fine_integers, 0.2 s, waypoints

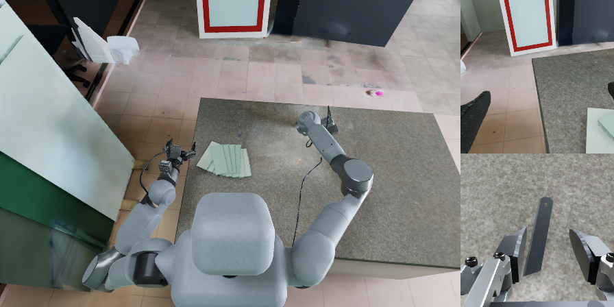R 650 -526 35, 12 -60 -79, -98 -20 0, 44. L 545 214 187, 96 -14 -25, -14 -99 -1, 100. Camera -100 9 1149, 52 -1 -86, 2 -100 2
65012,-52621,3525,20472,-16660,6944,4390,54534,21385,18727,24144,-1802,18722,10040

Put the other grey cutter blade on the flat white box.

65133,-52565,2750,20447,-16671,6945,4366,54534,21385,18727,24144,-1802,18722,10040
